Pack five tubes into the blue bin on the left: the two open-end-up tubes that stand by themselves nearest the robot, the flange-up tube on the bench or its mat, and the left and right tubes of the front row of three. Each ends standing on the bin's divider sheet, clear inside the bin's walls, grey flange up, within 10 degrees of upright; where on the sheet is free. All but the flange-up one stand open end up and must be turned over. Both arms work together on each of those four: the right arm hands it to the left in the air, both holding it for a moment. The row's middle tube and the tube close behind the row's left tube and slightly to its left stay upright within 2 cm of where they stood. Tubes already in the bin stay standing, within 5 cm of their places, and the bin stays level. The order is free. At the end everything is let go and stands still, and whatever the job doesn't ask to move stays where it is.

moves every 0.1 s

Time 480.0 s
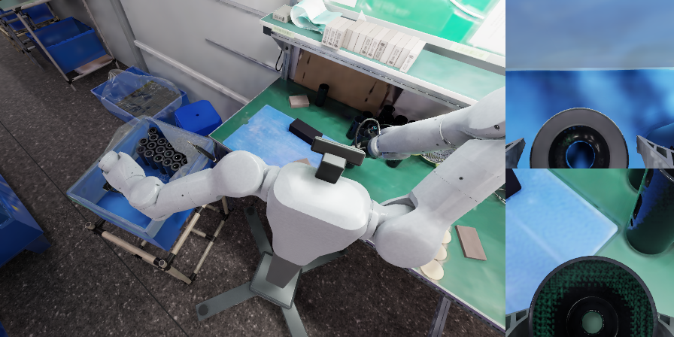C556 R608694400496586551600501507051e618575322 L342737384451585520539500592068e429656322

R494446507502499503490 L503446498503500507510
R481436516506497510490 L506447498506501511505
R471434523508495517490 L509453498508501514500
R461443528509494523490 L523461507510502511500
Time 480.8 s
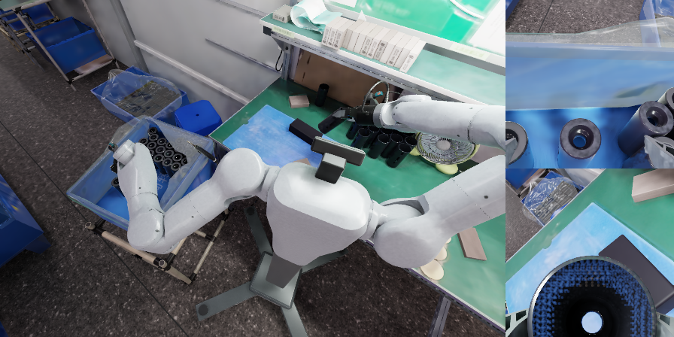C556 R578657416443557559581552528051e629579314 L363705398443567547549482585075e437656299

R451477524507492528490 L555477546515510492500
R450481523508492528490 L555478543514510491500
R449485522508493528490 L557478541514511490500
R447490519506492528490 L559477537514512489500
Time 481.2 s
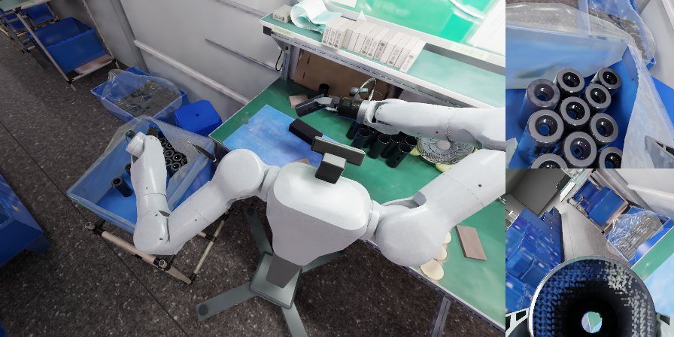C556 R560649423422527556555573541051e633589326 L383697413457563565556462574075e439660298

R445491518506491528490e501552547 L561476534513512488500
R448494517506492526490e496557546 L563475530513512487500
R451495516506493525490 L564474528513513487500
R457496514505494521490 L565475523512514486500
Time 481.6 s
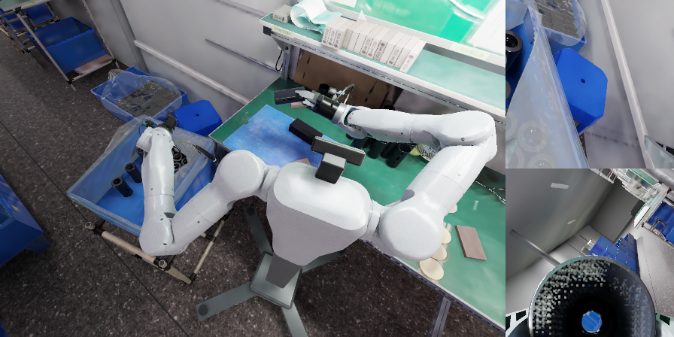C556 R540644430413490547520583553051e631609343 L408688426481555582558439554075e441664299

R462497511504495518490 L567475520512514486500
R472497509503496513490 L567475515511515485500
R478498507502497510490 L569474512511516485500
R489497504502499506490 L567473507511517485500
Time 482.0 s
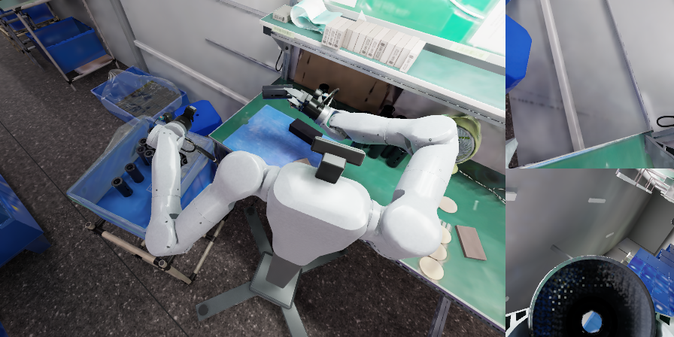C556 R528643433414471541499582557051e623622353 L439676434514539591551418527075e443669300

R495499501 L569473504511519485500
R500498502 L566472499511520485500
R500497502 L567471495511521484500
R500497501 L565470490511523485500
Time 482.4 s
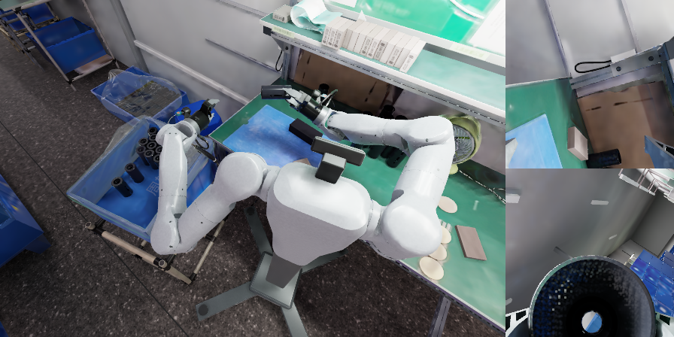C556 R527644433414470541498582557052e622624354 L463665433543521588538408503075e444672302

R500497500 L565469486511524485500e495500510
R500498500 L559471485510523486500e491496512
L556476483509523488500
L547479486507519490500
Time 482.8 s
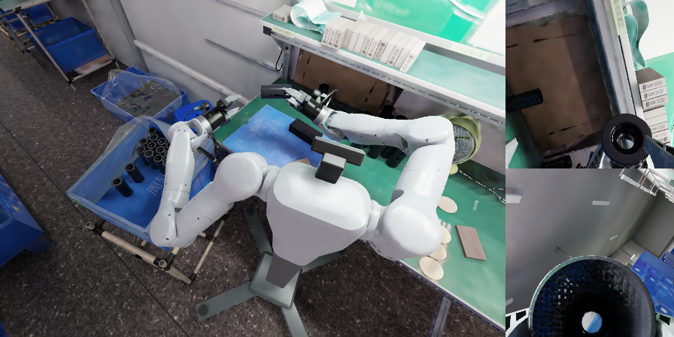C556 R527643433414469541498582557052e622624354 L491652426574495567514404477075e442673308

L539481489506516492500e490496517
L530485491505512493500e488491514
L522493494503509496500
L511498498501504498500
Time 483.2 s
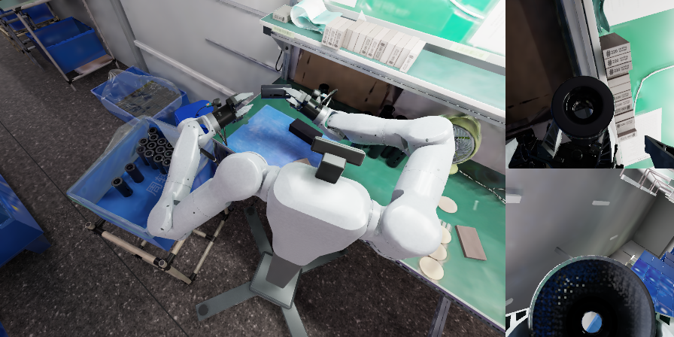C556 R527643433414469541498582557052e622624354 L501647423583484554502405470075e439672313

L504499500e497497503
Le497496500
hold
hold
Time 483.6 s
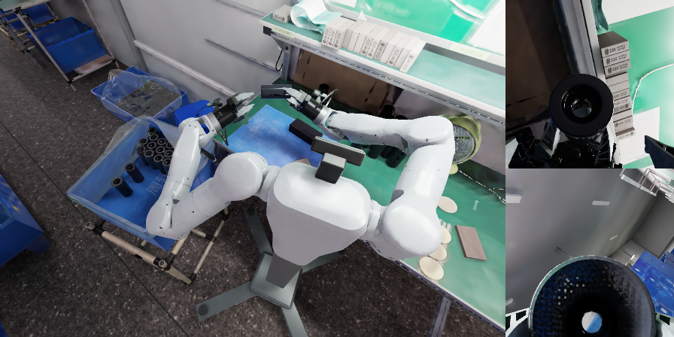C556 R527643433414469541498582558052e622624354 L502646423583483553501405469075e439671314

hold
L508498506
L517496511
L525494513
L528494515e489490526
